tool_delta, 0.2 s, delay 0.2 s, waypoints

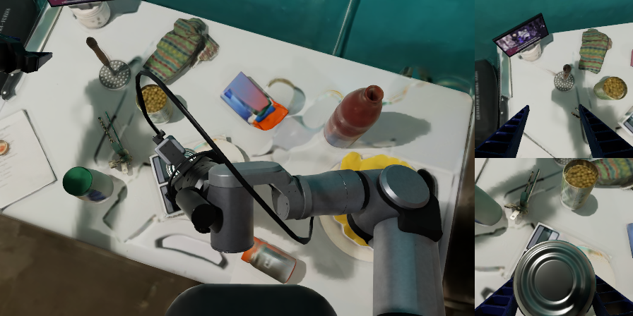R -112 792 163, -42 82 40, 70 1 71, 75. L -396 653 375, 26 79 55, 91 0 -43, 72. Camera 910, 0 97 23, 100 0 0

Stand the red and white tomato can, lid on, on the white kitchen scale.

R493505506500500500459 L500500500500499499501
